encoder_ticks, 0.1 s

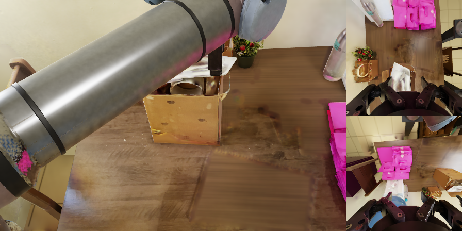R joints 44 -126 110 -94 -70 -40, 378 -373 431, 48 1 -88, 1 100 2, 87. L joints 47 -77 81 -94 -90 -131, 521 9 296, 0 1 -100, -100 2 0, 87. Camera 4 9 814, 57 13 -81, 8 -99 -10
2550,619,3299,974,1253,1590,87,2585,1173,2971,977,1019,562,87

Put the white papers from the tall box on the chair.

2550,619,3299,974,1253,1590,87,2589,1179,2991,950,1014,571,87
